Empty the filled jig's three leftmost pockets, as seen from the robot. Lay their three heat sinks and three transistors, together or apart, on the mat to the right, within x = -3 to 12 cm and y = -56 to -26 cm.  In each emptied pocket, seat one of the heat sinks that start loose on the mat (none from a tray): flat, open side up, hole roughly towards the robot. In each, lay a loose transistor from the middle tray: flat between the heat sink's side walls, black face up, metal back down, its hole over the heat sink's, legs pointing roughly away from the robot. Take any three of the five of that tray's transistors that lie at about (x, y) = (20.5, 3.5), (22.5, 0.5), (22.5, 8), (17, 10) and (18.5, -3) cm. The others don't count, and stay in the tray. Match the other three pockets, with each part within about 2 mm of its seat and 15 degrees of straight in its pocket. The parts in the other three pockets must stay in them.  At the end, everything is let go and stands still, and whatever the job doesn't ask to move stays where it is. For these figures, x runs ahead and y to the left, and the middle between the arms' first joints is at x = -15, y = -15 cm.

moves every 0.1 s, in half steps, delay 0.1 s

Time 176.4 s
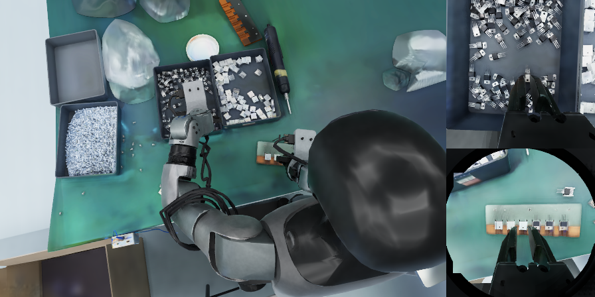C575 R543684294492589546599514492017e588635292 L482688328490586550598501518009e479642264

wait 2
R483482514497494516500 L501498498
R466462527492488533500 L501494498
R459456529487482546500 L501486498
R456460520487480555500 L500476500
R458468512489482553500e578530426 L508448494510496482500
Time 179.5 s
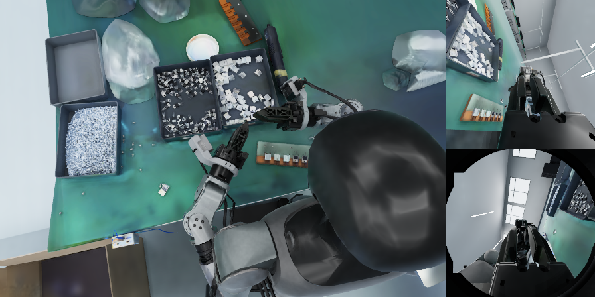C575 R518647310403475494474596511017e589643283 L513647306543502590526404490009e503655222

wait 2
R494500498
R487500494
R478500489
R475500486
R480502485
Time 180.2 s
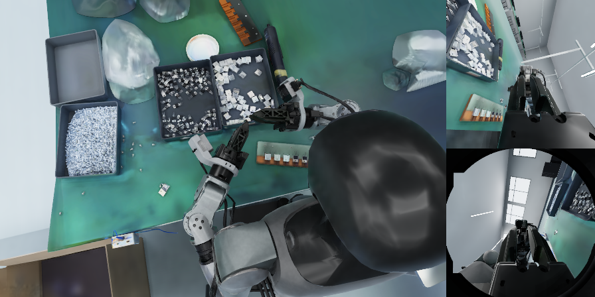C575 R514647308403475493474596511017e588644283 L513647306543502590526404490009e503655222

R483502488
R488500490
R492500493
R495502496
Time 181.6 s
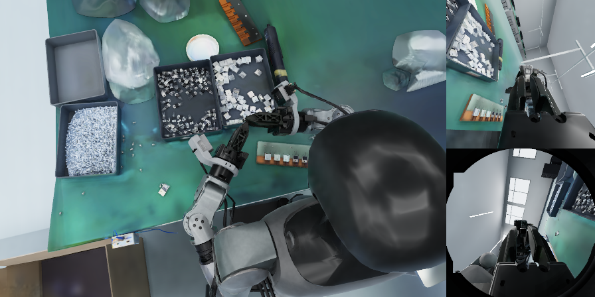C575 R512647307403475495475596512009e586645281 L513647306543502590526404490009e503655222

R499498497500500500492
R499498497500498500492
R499500497500498500492
hold
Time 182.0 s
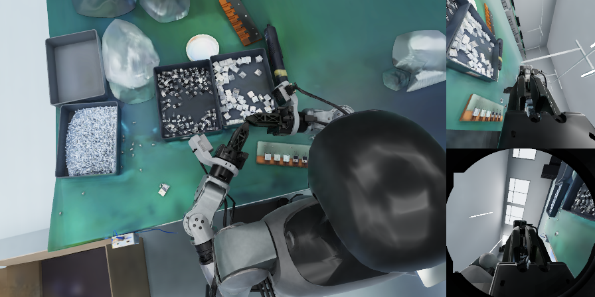C575 R512647307403475495475596512009e587646281 L513647306543502590526404490009e503654222

hold
hold
hold
L498500499500500500506
L500500500500500500506
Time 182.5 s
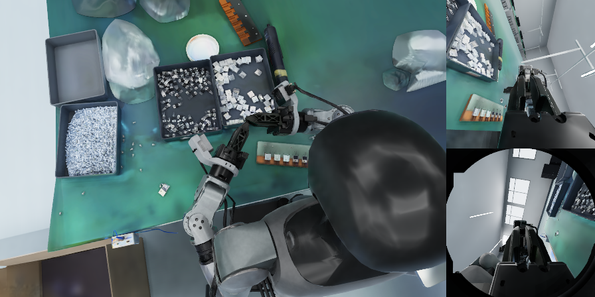C575 R512647307403475495475596511009e587645281 L513647306543502590526404490010e503654222

hold
hold
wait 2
L497500495
L495500490
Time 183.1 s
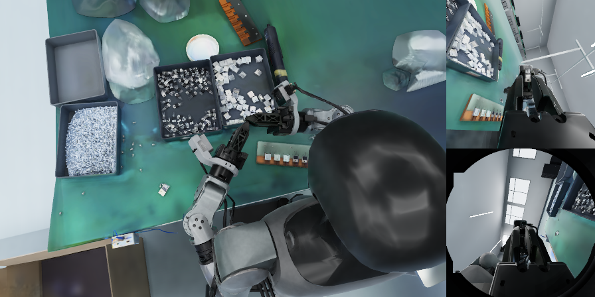C575 R512647307403475494475596512009e587645281 L513648306543502590526404490014e503654222

R506502502 L490500480
R511502506 L488496473
R520508509506516489492 L469514486490494520500
R528514511509528478492 L451532503480488538500
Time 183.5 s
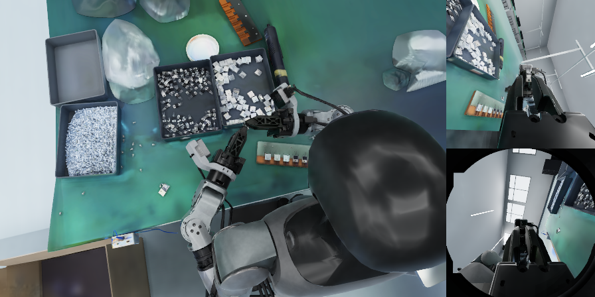C575 R513649305403478492477597511009e588646278 L510649302542506591529405493014e500653221

R529514514514540462492 L426560527466488561500
R526510517517546453492e523524421 L411578541457490575500
R524512518518548443492e507524425 L406590546449496580500
R526514523518548438492 L410592538445502579500
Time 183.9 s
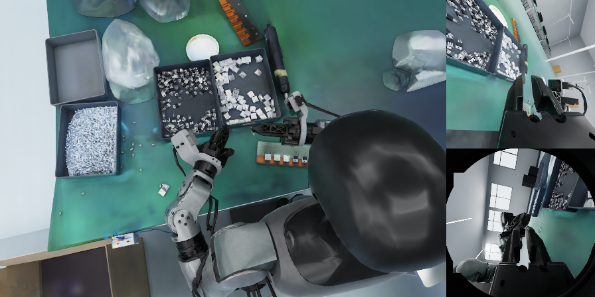C575 R516653304401505514508598520009e593649269 L497660309528541587566426513014e489652228

R529522522513542433492 L416588532440506577500
R527524519507540433492 L422584528436506576500
R527530513501536431492 L430580522438502570500
R529536507497532430492 L438578516441500565500
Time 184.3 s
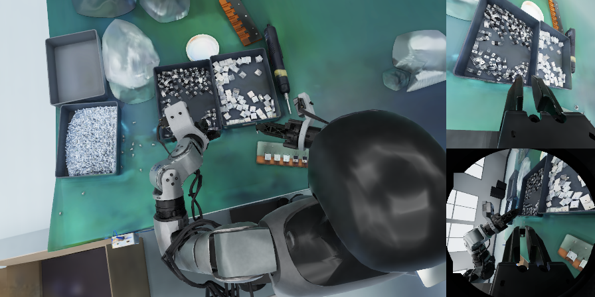C575 R521658307418544536553582521008e590651264 L484672316505576565592471527014e478648244

R535542503493530424492 L451574508457498549500e511494564
R540550498488528419492e443504526 L461566504469496536500e518502542
R550560489485526422492e448504517 L473540500485496520500
R558570483484526424492 L479512502494498513500
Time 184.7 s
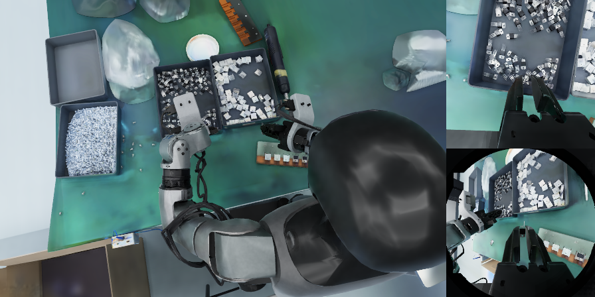C575 R525664307451575545586551510008e585650271 L479684317486587547595499531014e479646254

R559566481490522440492 L488498505
R552558477491520457492 L491496503
R545558458490520474492e534444570 L491496503
R554560456495522477492 L491496503
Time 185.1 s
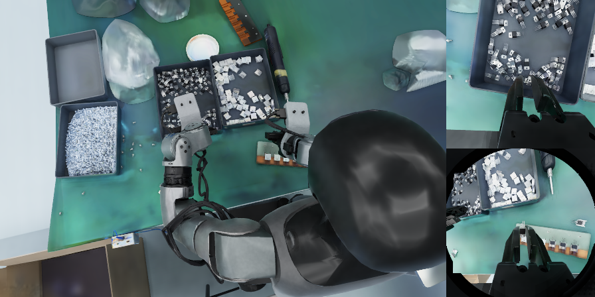C575 R534672305481585548598521502008e588644282 L479684317485587547595500530014e479646255

R552558456499520485492 L492496504
R546550467503518490492 L492494504
R534540479508514496492 L495494503
R526534491509514497492 L497496501
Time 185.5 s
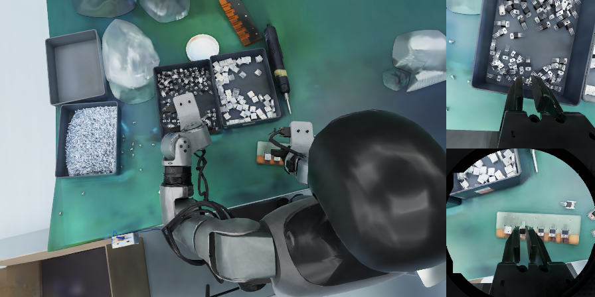C575 R541681297490587548599513496008e589639288 L478684317484587547595501531014e479646255

R516520501509512499492e501508492
R510508507506508500492e500500500
R508502507504506501492
R506500506502508501492
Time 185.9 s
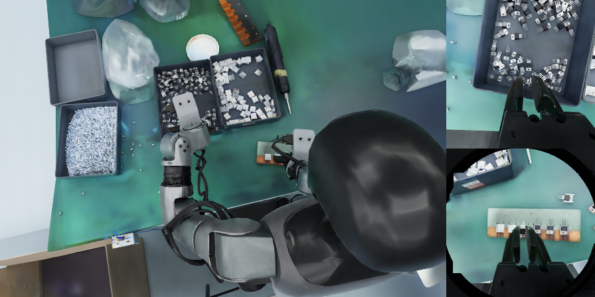C575 R542684296492586550599512495008e589640287 L478684317484587547595501531014e479646255

R506498508502508501492
R506498508502508501492
R506500508502506501492
R505500506
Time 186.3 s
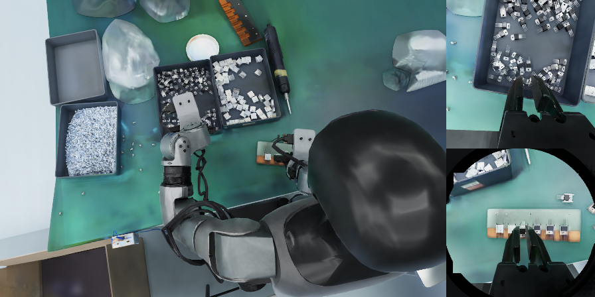C575 R543684296492586551599513493008e589640287 L478684317484587547595501531014e479646255

hold
hold
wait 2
R501506503
R501512503
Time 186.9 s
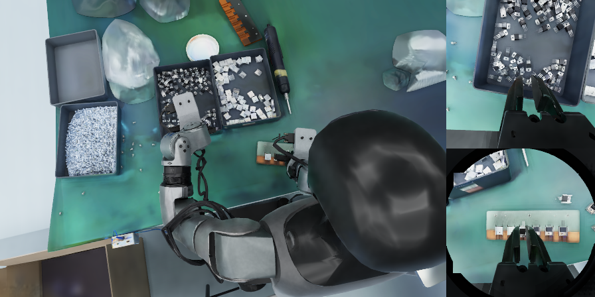C575 R543684297493585552599513492008e590640286 L478684317484587547595501531014e479646255

R501512503
R500512500
R499508497
R499506496
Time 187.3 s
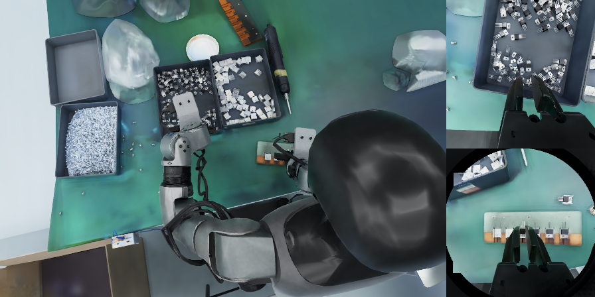C575 R544686298494585552599513491008e590640286 L478684317484587547595501531014e479646255

R500504494
R498502493
R497502495
R499502496
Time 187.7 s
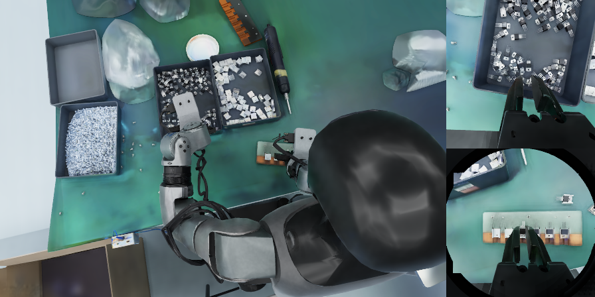C575 R544686298493585552599513491008e590640286 L478684317484587547595501531014e479646255

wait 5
R498498499
R497498501
hold
hold
hold
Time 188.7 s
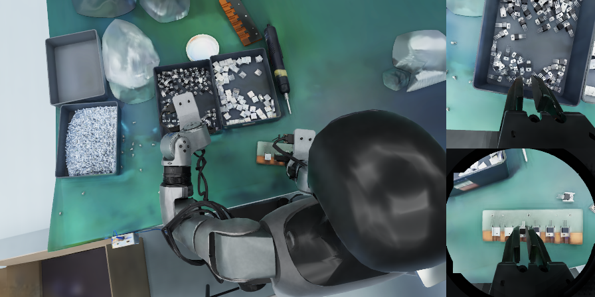C575 R544686297493586551599513492009e590640286 L478684317484587547595501531014e479646255

hold
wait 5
R500500500500502500514
R500500500500502500506
hold
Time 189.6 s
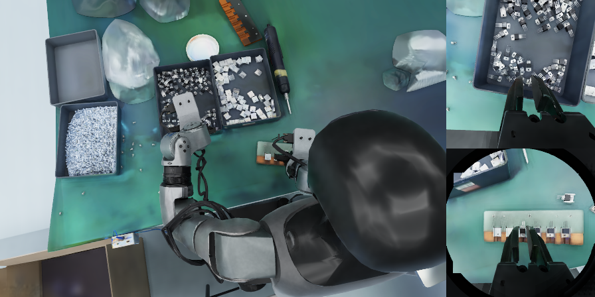C575 R543686297493586551599513492017e590640286 L478684317484587547595501531014e479646255

hold
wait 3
R500498500
R500494500
R498490499
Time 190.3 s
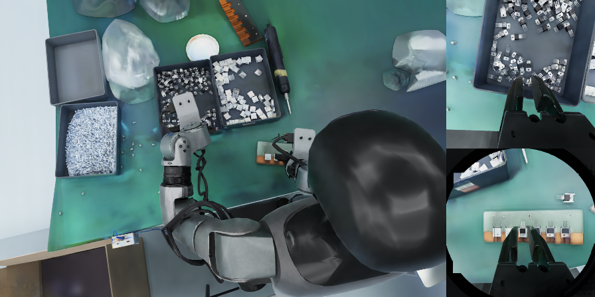C575 R543686297494586551599512491015e590640286 L478684317484587547595501531014e479646255

R498486499
R497488501
R497492501
hold
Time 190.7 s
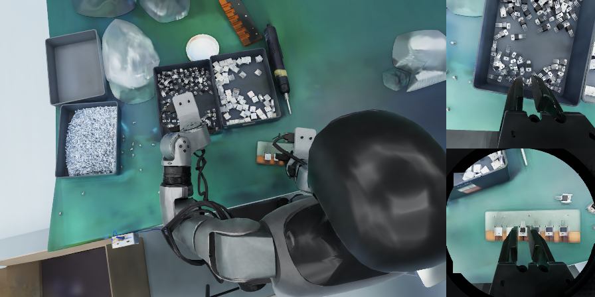C575 R543684297494586551599513490015e589640286 L478684317484587547595501531014e479646255

hold
hold
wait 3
L499504510500498500500
L498508520500496500500
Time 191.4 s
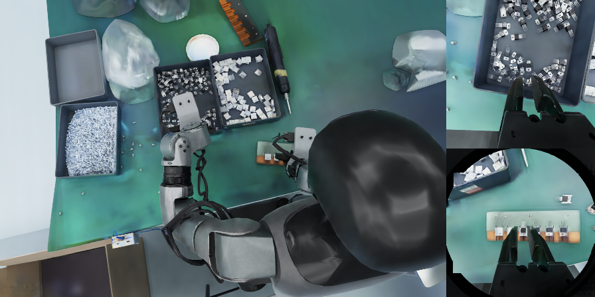C575 R543684297493585551599513491015e589640287 L478684318483587547595501531014e479646256

L497512528500494500500
L499514529
L498516518
L502520507
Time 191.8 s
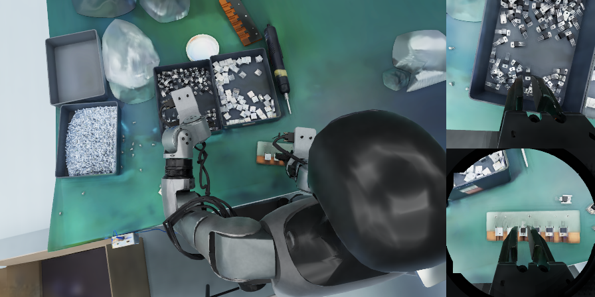C575 R543684297493585552599513491015e589640287 L476685322482586547594501534014e480645258

L506518502
L506514502
L504508501
L504506499
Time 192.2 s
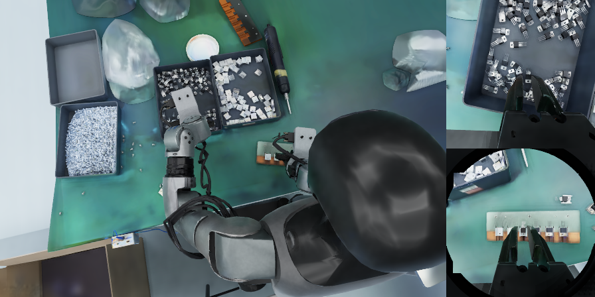C575 R543684297493585552599513491015e589640287 L476687323482586548594501534014e480645259

L505506497
L505506497
L505506497
L505506497
L505506497
L503506497
L503506497
L503504497
L503504497
L503504497
L501504496
L501504496
L501504496
L501504496
L501504496
L501504496
hold
hold
L501504498
L501504498
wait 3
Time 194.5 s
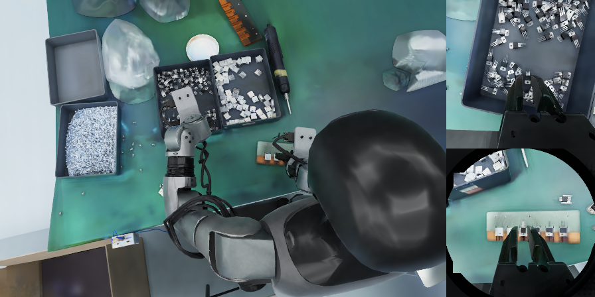C575 R543684297493585552599513491015e589640287 L477687323482586548594501534014e480645259

hold
L503502499499498497492
L503502499499498497492
L503502497
L503502497
